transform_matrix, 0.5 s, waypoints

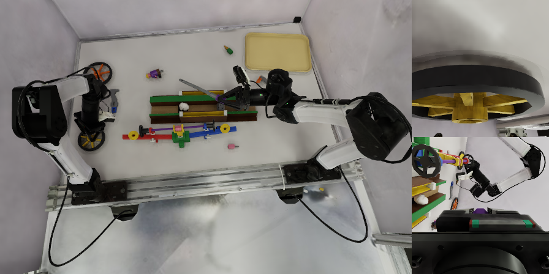R 239 -75 213, 10 99 -12, -24 14 96, 21. L 226 448 45, -41 40 -82, -73 -69 3, 47. Camera -145 5 885, 36 -2 -93, -9 -100 -2
right matrix: -0.966 -0.239 0.100 0.239 0.068 0.136 0.988 -0.075 -0.250 0.961 -0.115 0.213; gripper: 0.021
left matrix: 0.546 -0.728 -0.414 0.226 -0.606 -0.685 0.404 0.448 -0.578 0.030 -0.815 0.045; gripper: 0.047

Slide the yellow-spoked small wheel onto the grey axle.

right matrix: -0.966 -0.240 0.100 0.239 0.069 0.136 0.988 -0.075 -0.250 0.961 -0.115 0.213; gripper: 0.000
left matrix: 0.564 -0.734 -0.378 0.230 -0.606 -0.679 0.415 0.454 -0.561 -0.005 -0.828 0.032; gripper: 0.046
